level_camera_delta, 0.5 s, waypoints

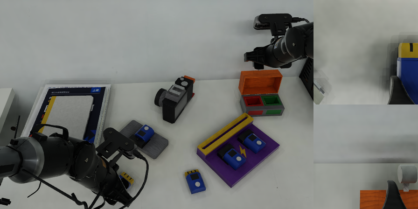R 272 462 571, -1 76 65, 100 0 1, 40. L -115 564 262, 17 97 19, 77 -1 -64, 34. Camera 581, -3 74 67, 100 4 0

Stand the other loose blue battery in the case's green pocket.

R500500500500500500501 L501471501500499499489
